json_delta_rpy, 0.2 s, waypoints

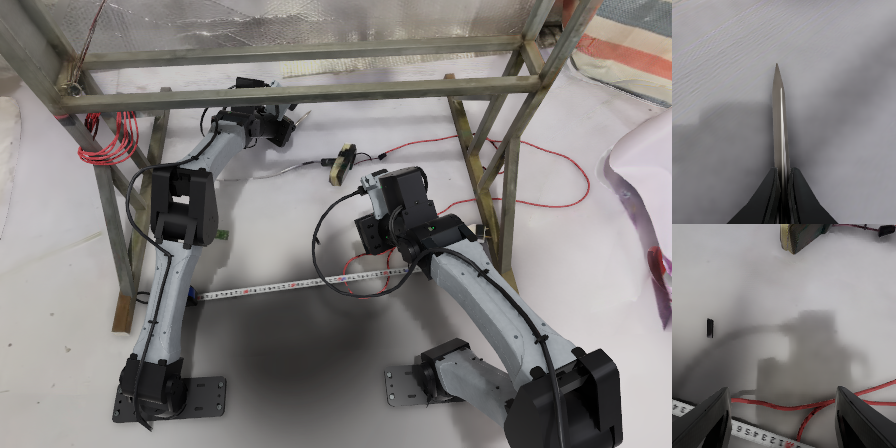R 280 -147 136, 55 23 -80, 38 -92 0, 59. L 638 26 17, 55 -50 -67, -67 -74 1, 8. Camera -86 -48 826, 47 -3 -88, -6 -100 0

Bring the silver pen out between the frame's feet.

{"right": {"position": {"x": 0.0, "y": 0.1, "z": 0.2}}, "left": {"position": {"x": -9.2, "y": 8.3, "z": 36.1}, "rotation": {"roll": 0.5, "pitch": 0.7, "yaw": 0.0}, "grip": 0.00}}
